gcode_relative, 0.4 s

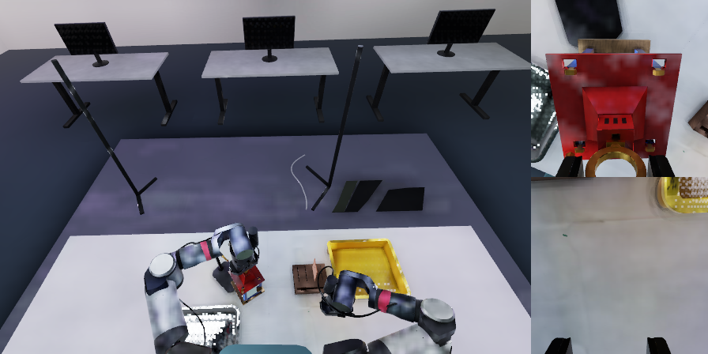R 240 -267 180, 0 0 -100, 0 -100 0, 45. L 382 100 268, 0 0 -100, 56 -83 0, 38. Camera -84 -27 1337, 69 3 -73, 1 -100 -3

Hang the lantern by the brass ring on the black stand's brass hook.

T1 G91 G1 X0.0 Y0.0 Z0.0 A0.0 B0.0 C0.0 S45.4
T2 G91 G1 X4.5 Y18.5 Z0.1 A0.0 B-0.1 C3.5 S0.0
